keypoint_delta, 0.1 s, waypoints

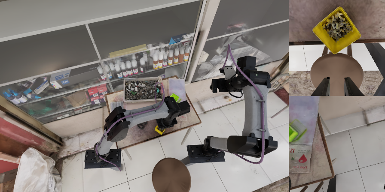R 402 637 434, -3 89 45, 100 1 5, 90. L 113 803 276, -1 100 -2, 96 2 27, 14. Camera 947, 0 86 51, 100 0 0

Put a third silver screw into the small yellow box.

done
